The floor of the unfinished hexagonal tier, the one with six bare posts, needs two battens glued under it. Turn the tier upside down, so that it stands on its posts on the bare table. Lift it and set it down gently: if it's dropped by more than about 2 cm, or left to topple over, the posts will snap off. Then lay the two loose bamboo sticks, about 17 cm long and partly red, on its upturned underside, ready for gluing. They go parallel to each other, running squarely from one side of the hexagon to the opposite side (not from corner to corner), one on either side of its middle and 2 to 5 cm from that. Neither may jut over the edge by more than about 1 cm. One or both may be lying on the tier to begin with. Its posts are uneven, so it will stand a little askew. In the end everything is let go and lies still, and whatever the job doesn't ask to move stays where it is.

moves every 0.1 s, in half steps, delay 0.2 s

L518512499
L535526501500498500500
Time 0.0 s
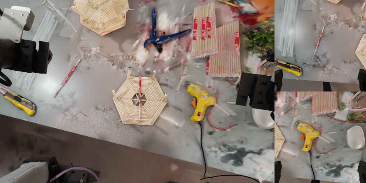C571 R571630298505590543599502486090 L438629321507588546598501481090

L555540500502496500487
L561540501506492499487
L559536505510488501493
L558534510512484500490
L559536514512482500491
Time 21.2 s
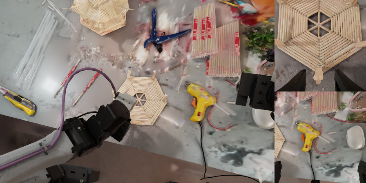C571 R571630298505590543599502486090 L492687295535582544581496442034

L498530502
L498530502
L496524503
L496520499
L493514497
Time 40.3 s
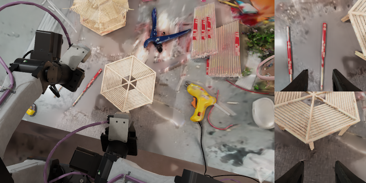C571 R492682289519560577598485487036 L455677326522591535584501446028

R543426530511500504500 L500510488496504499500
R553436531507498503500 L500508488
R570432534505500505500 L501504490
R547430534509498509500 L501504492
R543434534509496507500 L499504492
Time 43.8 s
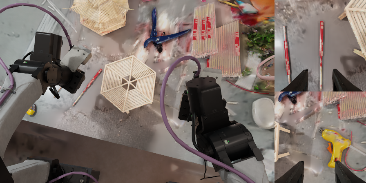C571 R540654302510579560599499485036 L456678325523591534582500443028

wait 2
L500518502
L503538504
L507566505
L509590507
L507588509
L508578513
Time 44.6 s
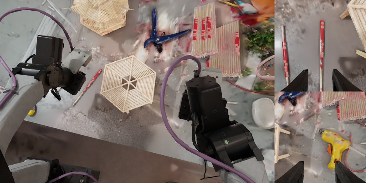C571 R541653302510579561599499485036 L456683324523591534583500444028

L509562517
L508554515
L506550511
L505544509
L505536505
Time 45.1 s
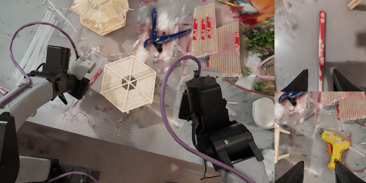C571 R541653302510579561599499485036 L456696325524591534583499444028

L504534501
L502532498
L501536496
L501536494
L501536494
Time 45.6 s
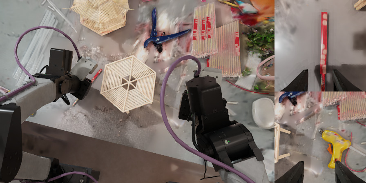C571 R540653302510579561599499485036 L457699327524590536583500444028

L501528494
L501524494
L501520492
L501520490
L500520488
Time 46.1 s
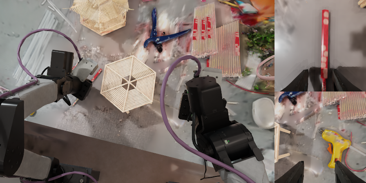C571 R540654302509579560599500485036 L457702327524590536583501444028

L500520488494500503500
L501518490
L501510494
L499508496
L499508494
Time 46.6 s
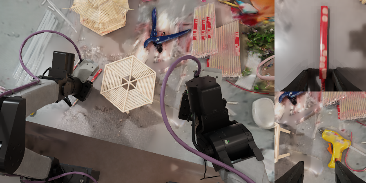C571 R540654302510579560599500485036 L457704327523590536583501444028

L499508492
L499508492
L499508492
L499508490
L499508490
L499506490
L499506490
L499504490
L499500492
L499500492496500501472
L499500492496500501472
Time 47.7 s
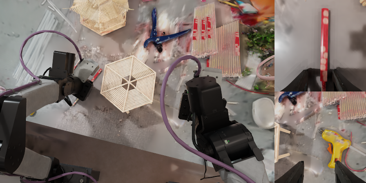C571 R540654302510579560599500485036 L457704327523590536583501444028

L499500492496500499490
L501498490
L501498490
L501498492
L501496492
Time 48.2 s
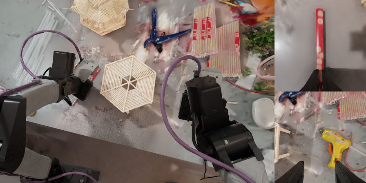C571 R540654302510579560599500485036 L457704327523590537583502444003

L501496492
L501476492
L501454492
L501410492
L502370498
L514340510508502497498
L524332511510504497498
L553358490507506495498
L575380475505508495498
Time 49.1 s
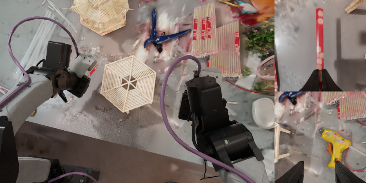C571 R540654302510579560599500485036 L458688326523592533583500444003

L586414469505508493498
L585432475509506493498
L577442487513502492498
L580442494517502489498
L581440502520500487498
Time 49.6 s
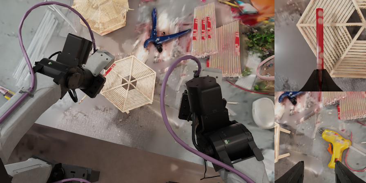C571 R540654302510579560599500485036 L474676319526592528576498436003

L580438509522500487498
L561438519522498485498
L556440524522498485498
L552442527522498485498
L554446524520498487498
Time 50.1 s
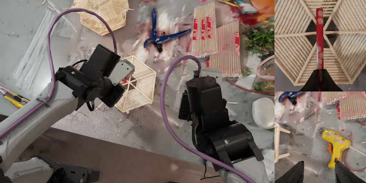C571 R540654302510579560599500485036 L486675313528592527573498432003

L552446525520500485498
L544446526518498485498
L538446527518498485498
L538446527518500485498
L538448527518500485498
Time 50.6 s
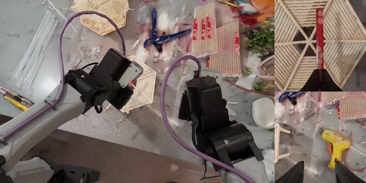C571 R540654302510579560599500485036 L493674311530591529572498431003

L538448527518500487498
L538448527518500487498
L532446528518500485498
L526448528516498486498
L522448529516498486498
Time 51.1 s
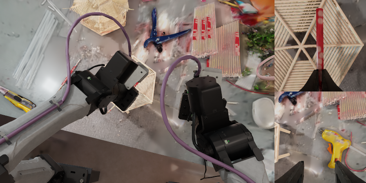C571 R540654302510579560599500485036 L496674310530591529571499430003

L522448529516498486498
L522448529516498488498
L520448529516500488498
L518454526514500488498
L512468514511500490498
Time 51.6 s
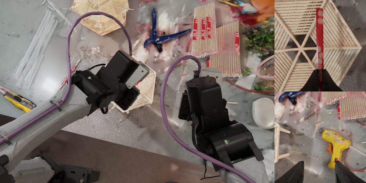C571 R540654302510579560599500485036 L497672312531590531572499431003

L503480508507500495498
L500486502
L498492502
hold
hold
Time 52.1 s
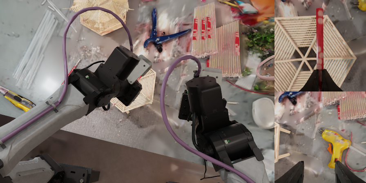C571 R540654302510579560599500485036 L499668314535586536572500431003

hold
L507516505
L514532510
L516548514
L514562510
L507568505495498505498
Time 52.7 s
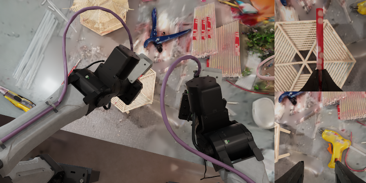C571 R540654302510579560599500485036 L501667316537585538572500431003

L504562499495498505498
L504552499494498503498
L504548497494500503498
L501546494494500503498
L497548490493500505498
